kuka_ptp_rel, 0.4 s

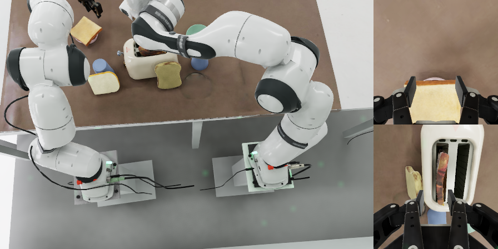R joints 26 14 26 -91 -8 106 -41, 418 77 227, 3 1 -100, 100 9 3, 40. L joints -24 30 21 -85 -10 113 42, 695 363 93, -1 0 -100, -65 -76 0, 60. Camera -178 -26 1145, 27 -1 -96, -7 -100 -1

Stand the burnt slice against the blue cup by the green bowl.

R: PTP_REL {A1 0.11, A2 0.94, A3 -0.03, A4 1.05, A5 -0.09, A6 -0.24, A7 0.04}
R: GRIP(39.8)
